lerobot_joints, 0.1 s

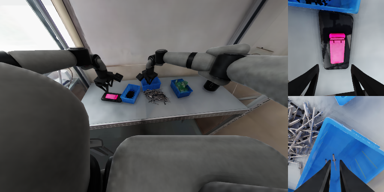R joints -73 10 -66 -64 -14 3 -81, 580 21 44, 0 0 -100, 75 66 1, 14. L joints -65 76 -60 -114 -3 18 -78, 463 290 90, 1 0 -100, -99 16 0, 54. Torso joints 529. Base. Camera 65 61 430, 69 0 -72, 0 -100 0
{"right_j1.pos": -72.6, "right_j2.pos": 10.1, "right_j3.pos": -65.8, "right_j4.pos": -64.4, "right_j5.pos": -14.1, "right_j6.pos": 3.0, "right_j7.pos": -80.9, "right_grip.pos": 16, "left_j1.pos": -65.1, "left_j2.pos": 76.0, "left_j3.pos": -59.6, "left_j4.pos": -113.8, "left_j5.pos": -3.2, "left_j6.pos": 18.0, "left_j7.pos": -78.4, "left_grip.pos": 60, "t1.pos": 529.3, "forward.pos": 0.0, "left.pos": 0.0, "turn_left.pos": 0.0}

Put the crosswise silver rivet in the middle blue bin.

{"right_j1.pos": -77.4, "right_j2.pos": 12.0, "right_j3.pos": -66.8, "right_j4.pos": -70.8, "right_j5.pos": -7.5, "right_j6.pos": 21.3, "right_j7.pos": -82.1, "right_grip.pos": 18, "left_j1.pos": -65.1, "left_j2.pos": 76.0, "left_j3.pos": -59.6, "left_j4.pos": -113.8, "left_j5.pos": -3.2, "left_j6.pos": 18.0, "left_j7.pos": -78.4, "left_grip.pos": 61, "t1.pos": 529.3, "forward.pos": -0.2, "left.pos": 0.0, "turn_left.pos": 0.0}
